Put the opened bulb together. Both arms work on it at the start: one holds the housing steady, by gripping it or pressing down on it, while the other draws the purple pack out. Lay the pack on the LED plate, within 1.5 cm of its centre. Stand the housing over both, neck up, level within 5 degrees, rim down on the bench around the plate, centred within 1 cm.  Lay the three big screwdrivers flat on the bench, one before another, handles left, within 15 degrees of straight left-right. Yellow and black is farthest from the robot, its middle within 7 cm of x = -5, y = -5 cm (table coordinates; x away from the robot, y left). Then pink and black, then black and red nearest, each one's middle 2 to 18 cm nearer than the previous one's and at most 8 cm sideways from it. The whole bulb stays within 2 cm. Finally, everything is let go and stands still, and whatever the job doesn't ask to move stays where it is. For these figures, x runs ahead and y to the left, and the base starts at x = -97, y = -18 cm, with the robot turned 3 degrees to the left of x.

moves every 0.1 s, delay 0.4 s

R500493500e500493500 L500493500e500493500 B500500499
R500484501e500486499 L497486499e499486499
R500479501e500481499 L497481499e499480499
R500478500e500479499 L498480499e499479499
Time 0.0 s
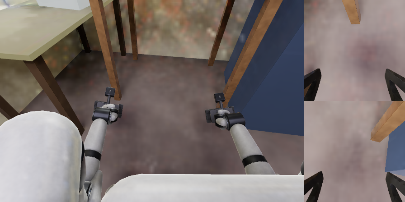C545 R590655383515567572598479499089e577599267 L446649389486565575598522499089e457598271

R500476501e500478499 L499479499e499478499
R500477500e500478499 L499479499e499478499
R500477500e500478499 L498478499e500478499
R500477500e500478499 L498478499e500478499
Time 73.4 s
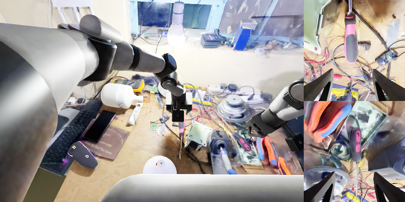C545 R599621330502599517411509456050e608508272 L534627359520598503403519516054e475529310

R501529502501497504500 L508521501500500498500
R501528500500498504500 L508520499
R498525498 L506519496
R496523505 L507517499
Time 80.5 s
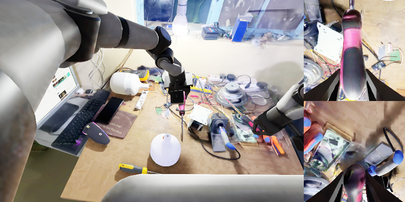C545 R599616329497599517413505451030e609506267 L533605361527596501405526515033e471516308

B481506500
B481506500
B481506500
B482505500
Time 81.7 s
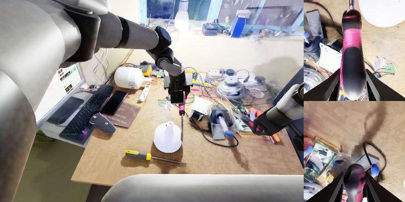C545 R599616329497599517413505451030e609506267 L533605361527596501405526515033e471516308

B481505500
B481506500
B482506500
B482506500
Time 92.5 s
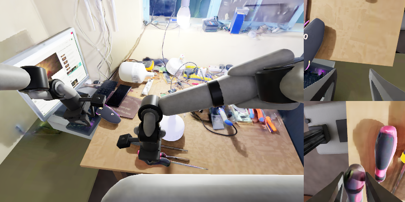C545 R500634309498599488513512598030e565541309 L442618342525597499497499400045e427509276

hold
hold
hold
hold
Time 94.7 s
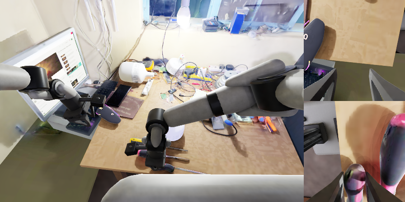C545 R505648309498599488513513598030e564545308 L442618342525597499497499400045e427509276

R500500502501500500510
hold
hold
hold
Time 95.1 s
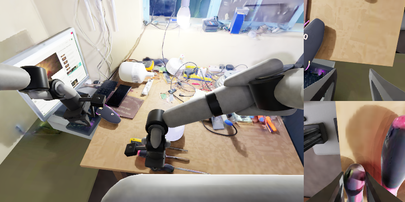C545 R505648309499599488513512598038e564545308 L442618342525597499497499400045e427509276

hold
hold
hold
hold
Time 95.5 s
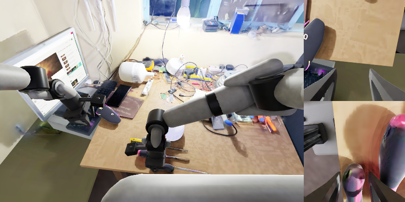C545 R505648309499599488513512598039e564544308 L442618342525597499497499400045e427509276

hold
R500485501
R501470503
R502454503
R509448505
R522461502
R532475504
R538483503e526466489
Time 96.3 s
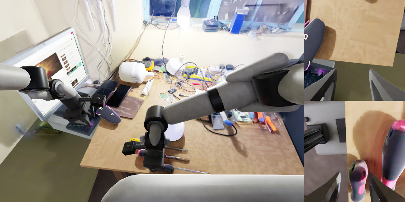C545 R504635308497599487512513598039e567537308 L442618342525597499497499400045e427509276

R539486502e525466486
R536486504
R538488503
R525493501
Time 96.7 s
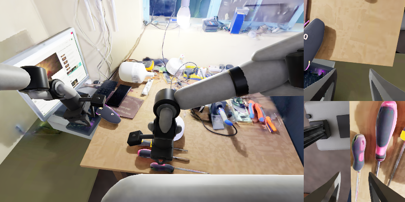C545 R515625308498599488512513598039e576526305 L442618342525597499497499400045e427509276

R524492501
R528490501
R539489501
R525492503
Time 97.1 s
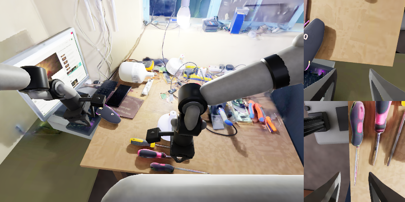C545 R527622308499599488514512598039e584517299 L442618342525597499497499400045e427509276

R522491501
R528490499
R536489500
R525491503
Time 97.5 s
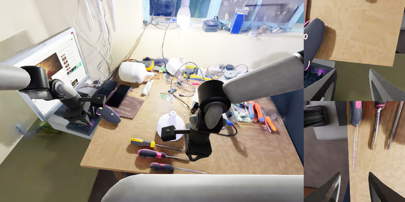C545 R538619308499599488514512598039e591510292 L442618342525597499497499400045e427509276

R516492501
R516493499
R518493499
R515494501
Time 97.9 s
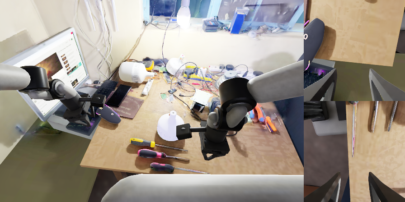C545 R549616308499599488514512598039e596505285 L442618342525597499497499400045e427509276

R510495500
R509496499
R508496499
R507496499
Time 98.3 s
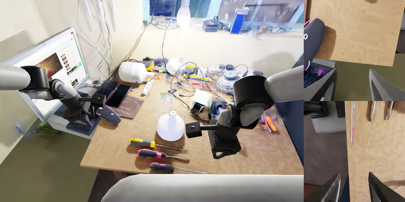C545 R555614308498599488513512598039e598501279 L442618342525597499497499400045e427509276

R507496499
R507496500
R505497499
R503498499
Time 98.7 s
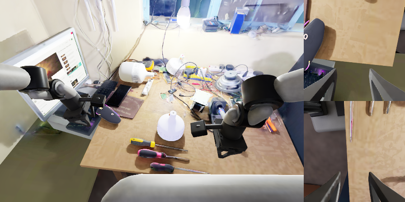C545 R558614308498599488513512598039e599500276 L442618342525597499497499400045e427509276

R500498499
R500498499
R500498499
hold
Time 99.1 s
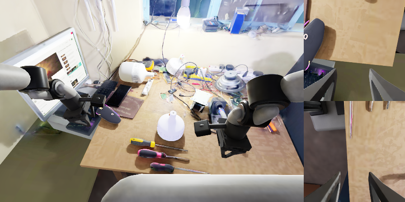C545 R559613308498599488514512598039e600499275 L442618342525597499497499400045e427509276

hold
hold
hold
hold
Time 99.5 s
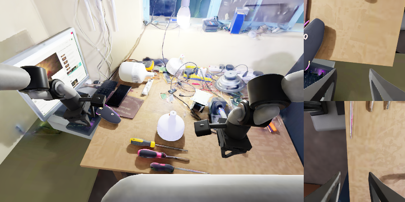C545 R559613308498599488513512598039e600499275 L442618342525597499497499400045e427509276

hold
hold
hold
hold
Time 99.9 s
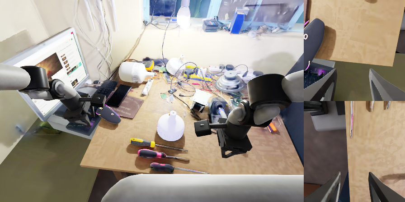C545 R559613307498599488513512598039e600499275 L442618342525597499497499400045e427509276

hold
hold
hold
hold
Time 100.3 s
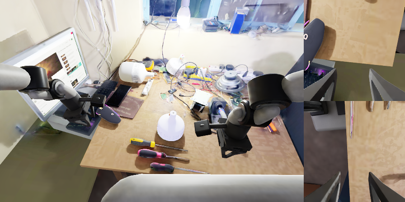C545 R559613307498599488513512598039e600499275 L442618342525597499497499400045e427509276

done
